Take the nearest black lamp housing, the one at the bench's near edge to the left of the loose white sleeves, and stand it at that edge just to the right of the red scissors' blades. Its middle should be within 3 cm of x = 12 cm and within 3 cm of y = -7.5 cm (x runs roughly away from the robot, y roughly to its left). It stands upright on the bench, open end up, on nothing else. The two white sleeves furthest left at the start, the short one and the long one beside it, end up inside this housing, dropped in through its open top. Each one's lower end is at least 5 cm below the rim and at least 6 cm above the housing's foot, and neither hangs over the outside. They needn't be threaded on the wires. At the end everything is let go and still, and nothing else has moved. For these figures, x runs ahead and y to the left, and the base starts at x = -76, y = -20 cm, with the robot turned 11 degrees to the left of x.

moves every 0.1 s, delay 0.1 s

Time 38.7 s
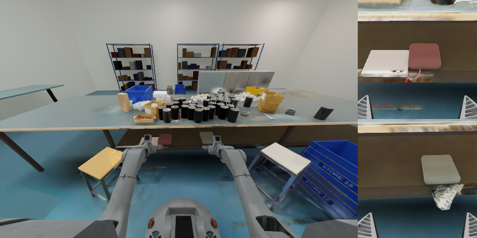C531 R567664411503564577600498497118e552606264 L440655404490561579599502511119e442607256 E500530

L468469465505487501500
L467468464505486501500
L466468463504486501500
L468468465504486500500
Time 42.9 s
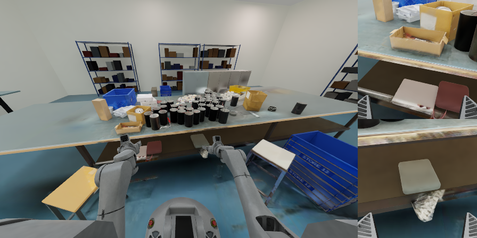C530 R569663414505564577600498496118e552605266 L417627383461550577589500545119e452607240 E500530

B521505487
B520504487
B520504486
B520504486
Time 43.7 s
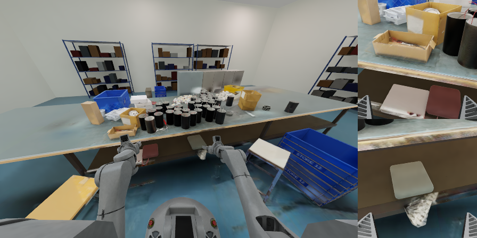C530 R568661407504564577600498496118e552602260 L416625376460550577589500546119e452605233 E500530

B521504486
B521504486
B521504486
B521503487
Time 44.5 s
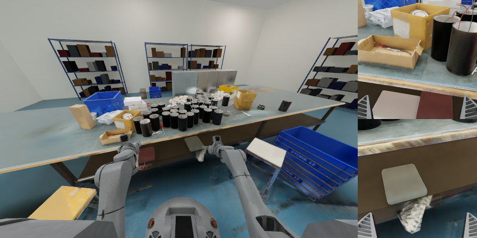C530 R568663409504564577600498496118e551604262 L415627378461550577589500546119e450607235 E500530

B521502486
B521502486
B521502487
B521502487
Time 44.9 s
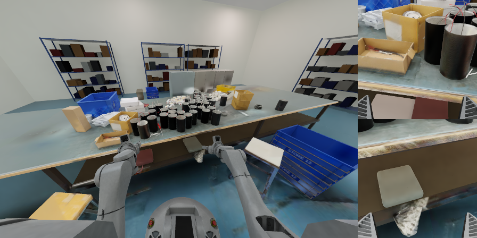C530 R568663410505564577600498496118e550605262 L415628379461550577589500545119e450607236 E500530

B521503487
B521503486
B521503486
B521503486
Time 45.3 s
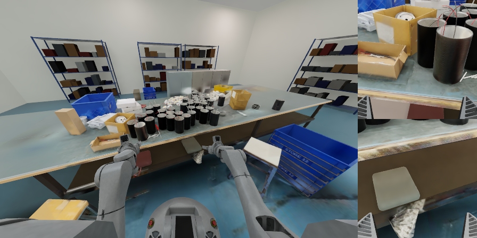C530 R568661409504564577600498496118e551603261 L415625378460550577589500546119e451605235 E500530

B521502487
B521502487
B521502487
B521503487
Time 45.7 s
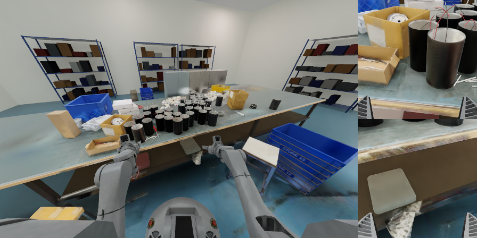C530 R568659410504564577600498496118e551601262 L415624378460550577589500546119e451603235 E500530

B521503486
B521503486
B521503486
B521503487
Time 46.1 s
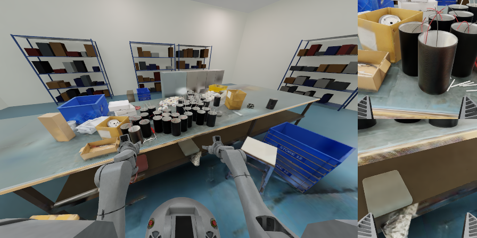C530 R569662407504564577600498496118e552604260 L416627377461550577589500546119e451606234 E500530

B521502487
B521502487
B521502486
B521503486
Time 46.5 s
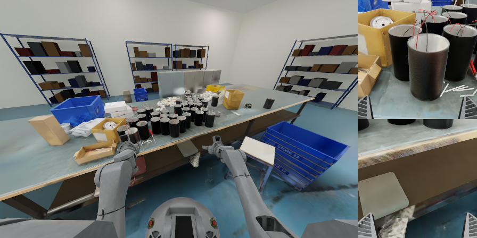C530 R570663410504564577600498496118e553605263 L418627379460550577589500546119e453607236 E500530

B521503486
B517502491
B512501495
B507500497
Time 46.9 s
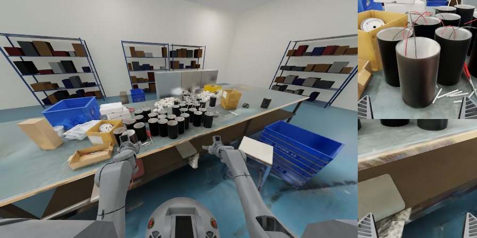C530 R569664409504564577600498497118e553606261 L417628377460550577589500546119e453608233 E500530

hold
hold
hold
hold
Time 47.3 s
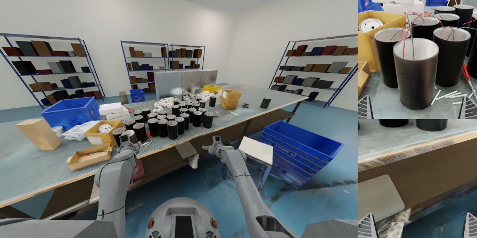C530 R569664408504564577600498497118e554606260 L417628376460550577589500546119e453608234 E500530

L496500508
L491501517
L486503533
L481504544501502500500e476501537
L481508546e474499536
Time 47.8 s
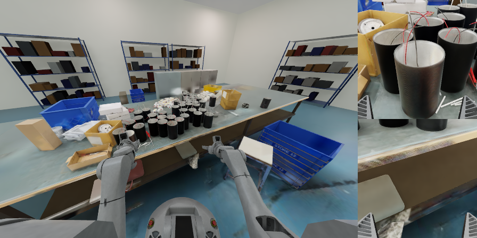C530 R569664408504564577600498497118e554606260 L411632386461551577589500546119e449608242 E500530

L478510543
L486510535
L490508528
L493505521
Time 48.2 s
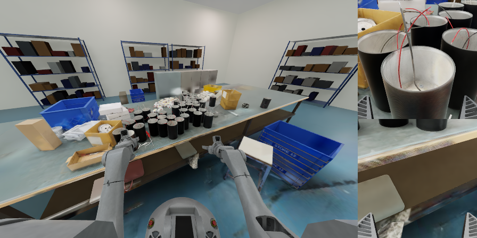C530 R569664408504564577600498497118e554606260 L403637398460550577589501546119e442608252 E500530

L495503516
L498500510
L500498506
L502497504501500499494
